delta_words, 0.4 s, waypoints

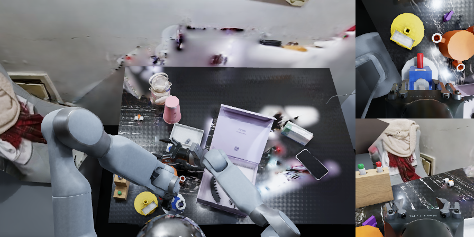R -80 1282 570, -84 38 39, 42 2 91, 74. L -4 1241 313, 13 99 1, 41 -6 91, 48. Camera 1344, 1 87 49, 100 -1 0

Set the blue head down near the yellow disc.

R right 0 tipaway 0 open 1 L right 7 down 13 near 2 cw 8 tipleft 2 close 44
